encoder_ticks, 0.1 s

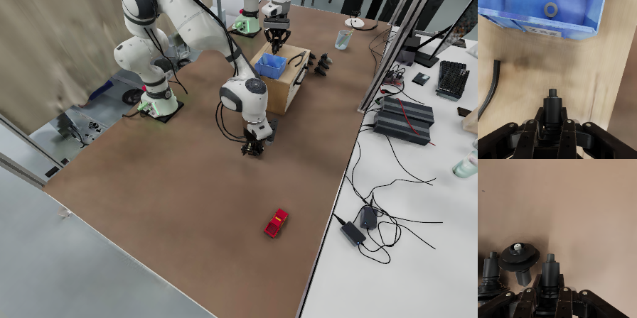R joints -8 26 1 -117 0 142 -20, 590 -602 72, 0 0 -100, 23 -97 0, 26. L joints -37 36 -22 -77 15 111 17, 443 -45 245, 1 -1 -100, -97 -23 -1, 27. Camera 845 -1142 858, -29 49 -82, 87 49 -2
1953,2348,2057,720,2044,3664,1816,26,1623,2458,1798,1171,2215,3307,2240,27

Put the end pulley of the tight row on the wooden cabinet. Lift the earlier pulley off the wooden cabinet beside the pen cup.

1984,2200,2073,696,2041,3541,1865,0,1670,2378,1796,1126,2181,3267,2202,0
